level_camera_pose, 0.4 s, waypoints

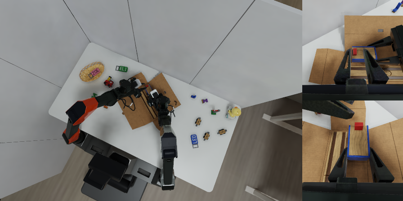R -4 1062 274, -44 47 76, 87 1 50, 40. L -44 1004 305, 76 50 42, 48 0 -88, 24. Camera 1103, 0 98 20, 100 0 0
R499765319456547576587501550040 L489751326576550542548500412024

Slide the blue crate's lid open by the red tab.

R499770318457550575587501549028 L489751326576550541548500412024
